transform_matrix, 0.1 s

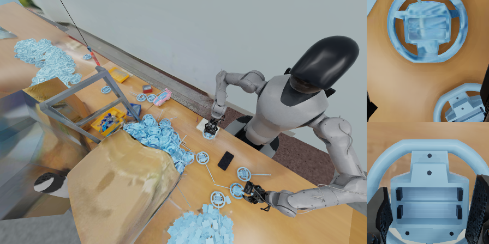R 325 -251 103, 46 19 -87, 40 -92 0, 56. L 455 212 142, 14 -48 -87, -96 -28 0, 79. Camera 810 -7 1143, -33 -39 -86, -76 65 0
right matrix: 0.795 0.398 0.458 0.325 0.347 -0.918 0.194 -0.251 0.498 0.005 -0.867 0.103; gripper: 0.056
left matrix: 0.244 -0.959 0.143 0.455 -0.832 -0.283 -0.477 0.212 0.498 -0.003 -0.867 0.142; gripper: 0.079

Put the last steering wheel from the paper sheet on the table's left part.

right matrix: 0.763 0.468 0.447 0.316 0.404 -0.884 0.235 -0.215 0.505 0.001 -0.863 0.104; gripper: 0.016
left matrix: 0.244 -0.959 0.145 0.455 -0.832 -0.283 -0.476 0.212 0.498 -0.004 -0.867 0.142; gripper: 0.080
